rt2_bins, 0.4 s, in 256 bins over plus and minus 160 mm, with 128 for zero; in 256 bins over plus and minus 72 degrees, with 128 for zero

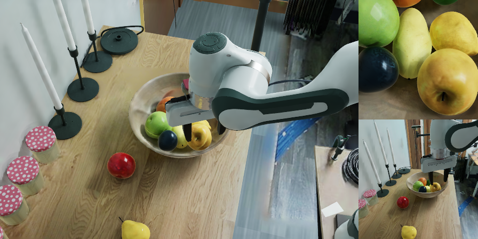R 493 -107 173, -1 0 -100, -92 -40 1, 79. Camera 455 521 1087, 10 -59 -80, -99 -16 0

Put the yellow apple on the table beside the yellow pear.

0 140 99 88 128 128 139 0
